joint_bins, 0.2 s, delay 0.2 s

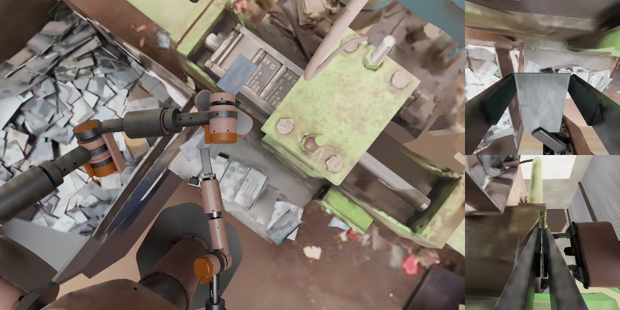R joints 93 -107 -121 -86 -142 -11 39, 445 98 262, 76 65 0, 0 0 100, 2. L joints -144 -102 142 -68 -37 110 -55, 543 92 273, 0 0 -100, -4 -100 0, 62. Camera 404 -13 1329, 7 4 -100, 51 -86 0

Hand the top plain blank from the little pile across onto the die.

128 128 128 129 128 129 127 0 129 129 128 126 128 129 128 255
